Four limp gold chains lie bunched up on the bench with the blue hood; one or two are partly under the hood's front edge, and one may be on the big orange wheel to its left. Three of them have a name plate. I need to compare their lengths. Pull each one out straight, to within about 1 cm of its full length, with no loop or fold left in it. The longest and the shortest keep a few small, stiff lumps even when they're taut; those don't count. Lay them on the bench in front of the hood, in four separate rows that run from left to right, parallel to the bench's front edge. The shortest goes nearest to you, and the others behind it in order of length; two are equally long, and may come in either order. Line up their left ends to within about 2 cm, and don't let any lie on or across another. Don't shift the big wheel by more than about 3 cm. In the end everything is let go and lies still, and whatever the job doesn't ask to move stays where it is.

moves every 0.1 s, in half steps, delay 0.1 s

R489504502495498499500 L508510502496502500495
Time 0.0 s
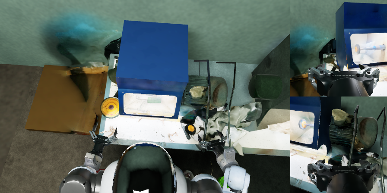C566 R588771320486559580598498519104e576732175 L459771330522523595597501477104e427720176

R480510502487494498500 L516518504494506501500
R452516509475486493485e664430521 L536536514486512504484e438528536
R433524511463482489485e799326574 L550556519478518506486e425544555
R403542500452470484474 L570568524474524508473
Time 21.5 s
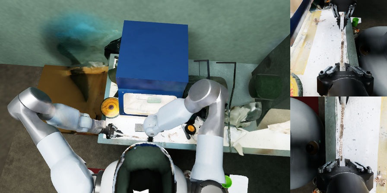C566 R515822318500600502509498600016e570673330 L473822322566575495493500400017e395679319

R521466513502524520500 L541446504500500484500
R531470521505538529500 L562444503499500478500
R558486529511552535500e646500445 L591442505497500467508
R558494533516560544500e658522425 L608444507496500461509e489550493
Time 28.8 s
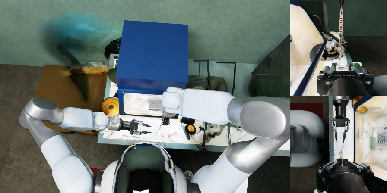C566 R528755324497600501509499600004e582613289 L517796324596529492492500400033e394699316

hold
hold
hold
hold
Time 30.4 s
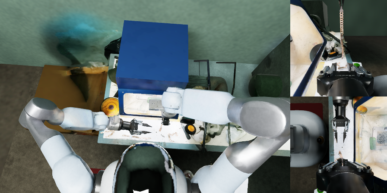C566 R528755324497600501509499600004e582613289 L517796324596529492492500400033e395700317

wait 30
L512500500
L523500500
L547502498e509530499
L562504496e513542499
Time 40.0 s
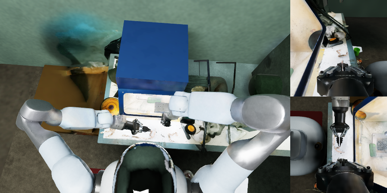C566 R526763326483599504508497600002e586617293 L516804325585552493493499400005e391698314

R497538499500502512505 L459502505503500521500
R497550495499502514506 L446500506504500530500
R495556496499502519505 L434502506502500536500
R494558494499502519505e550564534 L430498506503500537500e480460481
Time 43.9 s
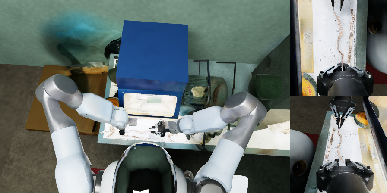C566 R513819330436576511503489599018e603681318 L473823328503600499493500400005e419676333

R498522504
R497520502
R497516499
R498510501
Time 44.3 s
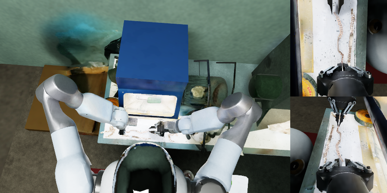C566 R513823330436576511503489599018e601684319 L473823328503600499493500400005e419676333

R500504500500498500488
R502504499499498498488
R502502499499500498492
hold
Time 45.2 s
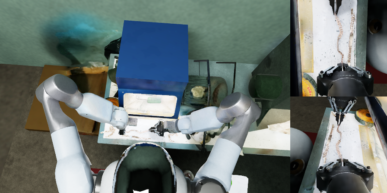C566 R512823330436576510503490599007e601685320 L473823328503600499493500400005e419676333

R504492479489506502500
R503494477489506502500
R503498477488508503500
R503500482489506502500
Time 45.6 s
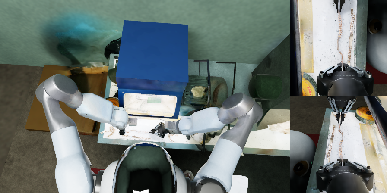C566 R513823327436577508507496600005e602684319 L473823328503600499493500400005e419676333

R502500487494504501500
R499500491
R498500492
R497500495
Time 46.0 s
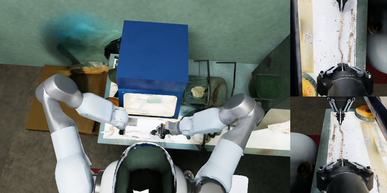C566 R514823326436577507510500600005e603684318 L473823328503600499493500400005e419675333

R498500497
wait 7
R502500499
R504500500
R504500500 Le536476509
Le547468514
R501498502500498500514 L496498505501502502514
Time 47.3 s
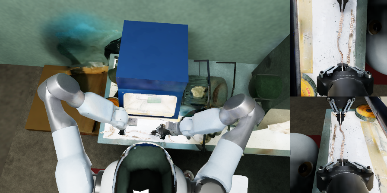C566 R514823325436577506510500599005e604685318 L474823327503600499493499400005e422674334

R501498502500498500506 L496500500501500502507
R502500503502500499509 L500500500500498500509e547472510
Le558464513
R500492500 L496492505
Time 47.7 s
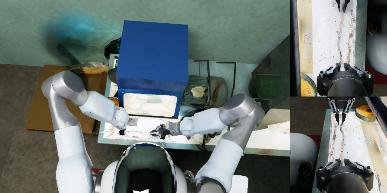C566 R515823325436577506510500600015e604684318 L474823328503600499493499400015e426670335

R499484498 L497488502
R493468500500500504500 L496474500501498497500
R486456499500500507500 L490466499499498494500e513446490
R459442501500500521506 L467468496497494483500e473442477
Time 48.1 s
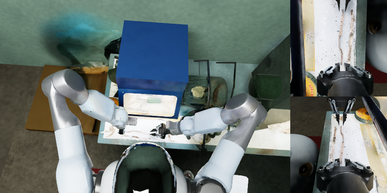C566 R514819325435576506510500600016e605682317 L473820328504600500493500400016e426666334

R435430503502500531506 L445472497499490475500
R412430504503500545510 L410484492500482463500
R395430503502500552508e517568486 L399494489499480454500
R408444505504500546510e511578487 L380502488498476453500
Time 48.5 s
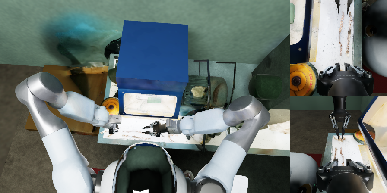C566 R497802326415553507509501600026e608686315 L460816326531595500500500400016e404661320

R417448509503502542507 L381500497501476451500e352534371
R442466508501502530506 L386500503503476457500e376546373
R463482503501500518500 L400500507505478460500
R484492505501502509500 L434498510505486472500
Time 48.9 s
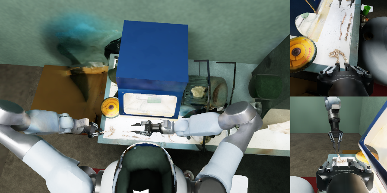C566 R485794327406533508509501600033e608696314 L442816324557582506511499401016e380668299

R494498501e508516491 L451500507502490483500e469530451
Re510510490 L484492512503496489500e483516471
L496492514504496495500
L511488515
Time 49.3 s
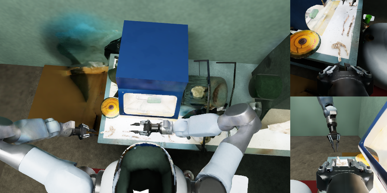C566 R484794327405531509510502600034e609699313 L433817324564576510516499401016e373674289

L510488510
L509490511
L509490511
L504492507
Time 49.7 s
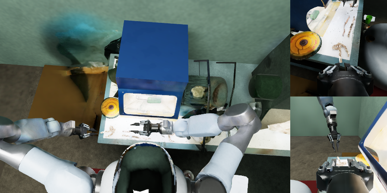C566 R484794327405531509510502600034e609699313 L434817325565576511517500401016e373673289

L502496503
L502498503
hold
hold
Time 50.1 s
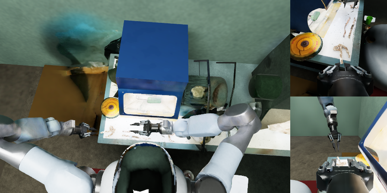C566 R484794327405531509510502600034e609699313 L434816325565575511517500401016e373673290

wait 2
L510512501500492500500
L520524502500486500500
L528530496497484499500
L529530495497484499500
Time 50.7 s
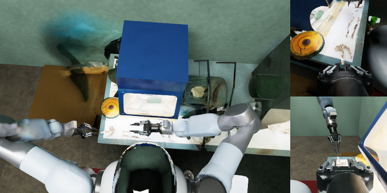C566 R484794327405531509510502600034e609699313 L437820327564575517525500403016e374676291

L520526495499492498500e502526508
L515522494e502522508
L503516501
L500512500
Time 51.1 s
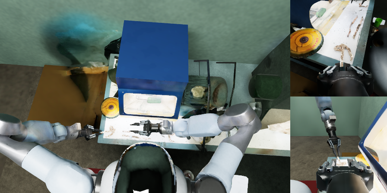C566 R484794327405531509510502600034e609699313 L440824326564575519529500404016e375680293

L498506501500500500491
L500502500500500500491
L500500500500500500494
hold
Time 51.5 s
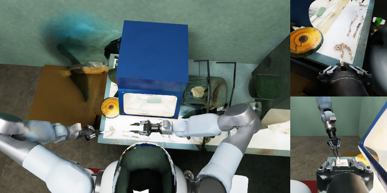C566 R484794327405531509510502600034e609699313 L440825326564575519529500404010e375680294

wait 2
L501496502498500504500
L503494501498500508500
L505482501496500514500
L509474499494500517500
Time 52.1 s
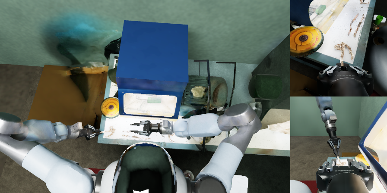C566 R484794327405531509510502600034e609699313 L439824326559579517529499404010e375677294

L514454504494502522500
L515444503493504527500
L520424507491506533500e507434489
L522414506491506536500e517430497
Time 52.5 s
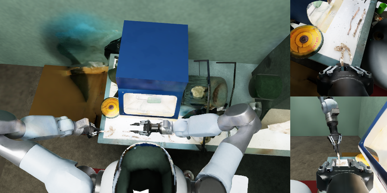C566 R484794327405531509510502600034e609699313 L439817326543589512528499404010e376668293

L530398508494508534500
L530392508494510534500
L527386507495512528500
L527384507497514523500
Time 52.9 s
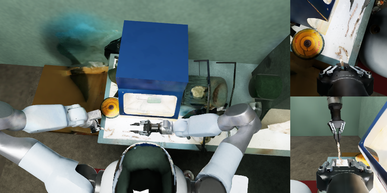C566 R484794327405531509510502600034e609699313 L443795326517599503523499403010e385649295

L525386507498514517500e572386497
L526386508499516514500e583380487
L520388507502516511500
L527390507503516505500
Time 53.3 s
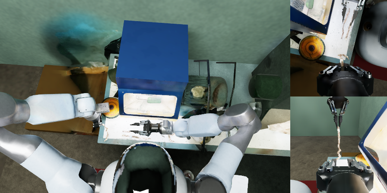C566 R484794327405531509510502600034e609699313 L447775327508600499515498401010e396631294

L538394506504516502500e563414445
L544398509503516501500e576414447
L543408507504516502500
L547416510503514501500
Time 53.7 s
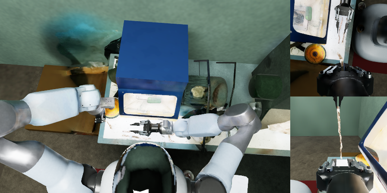C566 R484794327405531509510502600034e609699313 L455755326506600498504498400010e408615284

L548430507503512501500e559454462
L545440511504510500500e566454466
L536454507503508501500
L532464507503506501500
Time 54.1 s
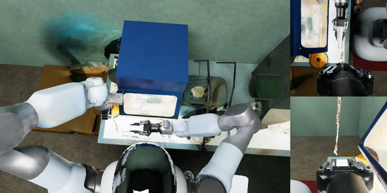C566 R484794327405531509510502600034e609699313 L464742327506600499496499400010e418607277

L524476505e539482487
L516484504500504500500e537482488
L503492505
L499496505
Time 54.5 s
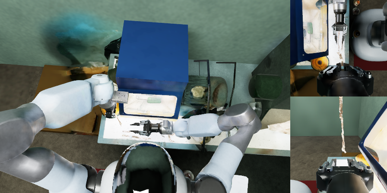C566 R484794327405531509510502600034e609699313 L469738327506600499493499400010e424604275

hold
hold
hold
hold
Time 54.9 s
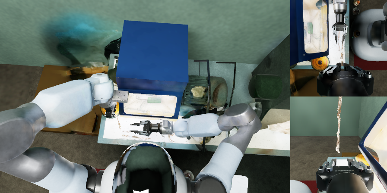C566 R484794327405531509510502600034e609699313 L468738327506600499493499400010e424604275

hold
hold
hold
hold
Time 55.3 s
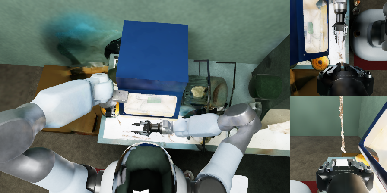C566 R484794327405531509510502600034e609699313 L468738328506600499493499400010e424604275

hold
hold
hold
hold
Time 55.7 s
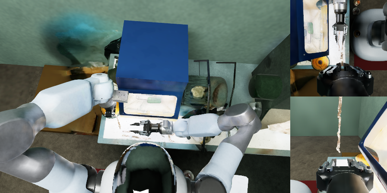C566 R484794327405531509510502600034e609699313 L468738328506600499493499400010e424604275

hold
hold
hold
hold
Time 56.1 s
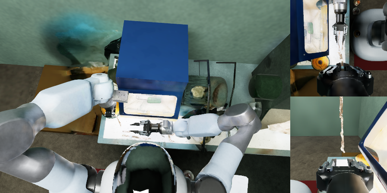C566 R484794327405531509510502600034e609699313 L468738328506600499493499400010e424604275

hold
hold
hold
hold
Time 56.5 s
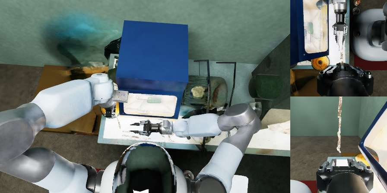C566 R484794327405531509510502600034e609699313 L468738328506600499493499400010e424604275

hold
hold
hold
hold
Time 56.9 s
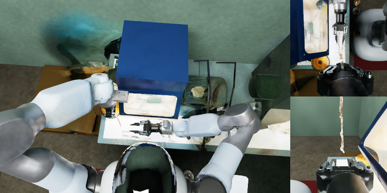C566 R484794327405531509510502600034e609699313 L468738328506600499493499400010e424604275

hold
hold
hold
hold
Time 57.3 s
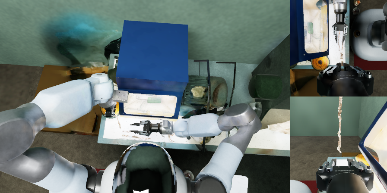C566 R484794327405531509510502600034e609699313 L468738328506600499493499400010e424604275

hold
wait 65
R491500501
R485498502
R468492500
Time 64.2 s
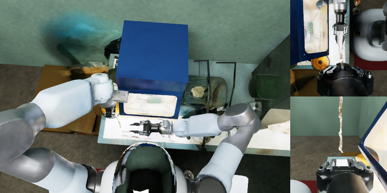C566 R483794327405531509510501600034e608699313 L468738328506600499493499400010e424604275

R458490499
R449486495500498500495
R449486495500498500495
R461488497499500503495
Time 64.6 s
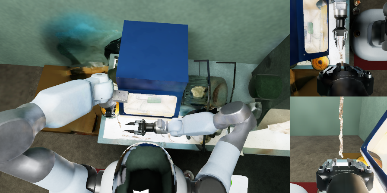C566 R475793327406532509509501600032e604700316 L468738328506600499493499400010e424604275

R474490499
R489498497500500500476
R494498497500500500477
R496498498500500500485
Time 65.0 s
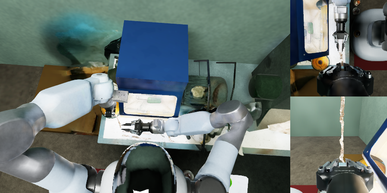C566 R471792327405531509510501600012e602701317 L468738328506600499493499400010e424604275

R496496498500500500495
R496498498500498500495
R496496498500498500495
hold
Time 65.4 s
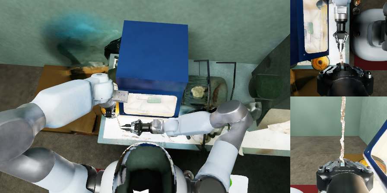C566 R471792327405531508509501600012e602701317 L468738328506600499493499400010e424604275

hold
hold
hold
hold
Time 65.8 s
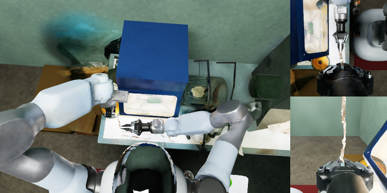C566 R471791327405531508509501600012e602700317 L468738328506600499493499400010e424604275

hold
hold
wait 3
R500500500500500500514
R500500500500500500510
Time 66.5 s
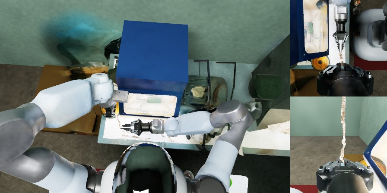C566 R471791327405531508509501600013e601700317 L468738328506600499493499400010e424604275

R497500499500500500508
R493502500
R493500500
R496502500
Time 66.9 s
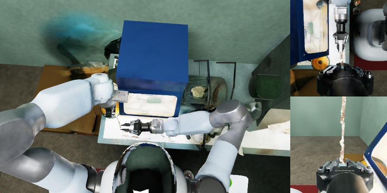C566 R470791327405531508509501600021e601700318 L468738328506600499493499400010e424604275

R500504500500502500485
R500504500500502500485e491496505
R501502497500500500490e492496507
R501502497500498500494
